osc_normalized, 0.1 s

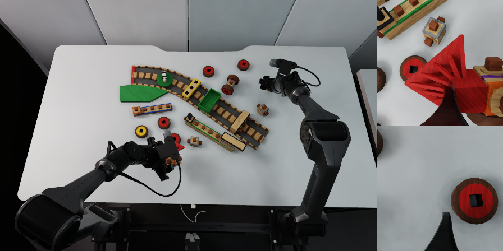R 538 -303 49, 48 -12 -87, -25 -97 -1, 68. L 207 112 112, 24 -42 -87, -92 -38 -7, 58. Camera -5 37 954, 37 1 -93, 2 -100 0

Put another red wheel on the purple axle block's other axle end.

[0.000, 0.000, 0.000, 0.000, 0.000, 0.000, -0.33, 0.001, 0.003, 0.000, 0.000, 0.000, 0.000, 0.16]
